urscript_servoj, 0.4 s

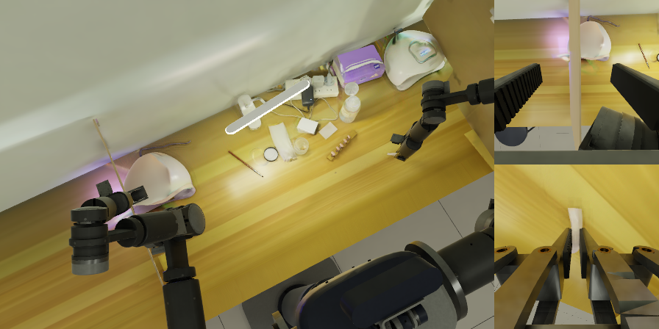R joints 24 54 -54 -107 98 52 20, 336 -442 67, 0 -7 -100, 63 -77 6, 8. L joints 0 105 63 100 75 -148 -112, 462 384 423, 30 2 -95, -1 -100 -2, 75. Camera 133 202 1429, 27 -12 -95, -43 -90 -1
servoj([0.4132, 0.9454, -0.9350, -1.8592, 1.7067, 0.9062, 0.3570]) # right
rq_move(227) # right
servoj([-0.0045, 1.8323, 1.1001, 1.7518, 1.3148, -2.5805, -1.9502]) # left
rq_move(0) # left

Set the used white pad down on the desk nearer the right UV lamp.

servoj([0.5179, 0.8113, -1.1177, -1.8574, 1.7770, 0.7385, 0.4733]) # right
rq_move(255) # right
servoj([-0.0041, 1.8374, 1.1031, 1.7515, 1.3157, -2.5821, -1.9534]) # left
